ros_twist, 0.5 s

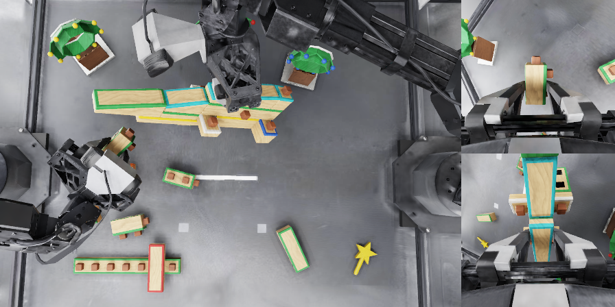R 136 -3 203, -35 5 -94, 90 30 -32, 31. L 57 210 84, 68 -11 -72, -56 -70 -43, 32. Camera -7 -11 712, 9 -1 -100, 2 -100 1

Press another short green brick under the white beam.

right_twist: {linear: {x: -0.001, y: 0.001, z: -0.003}, angular: {x: 0.00, y: 0.00, z: 0.00}}
right_gripper: {position: 0.000}
left_twist: {linear: {x: -0.027, y: -0.073, z: 0.014}, angular: {x: -0.04, y: -0.63, z: 0.35}}
left_gripper: {position: 0.000}
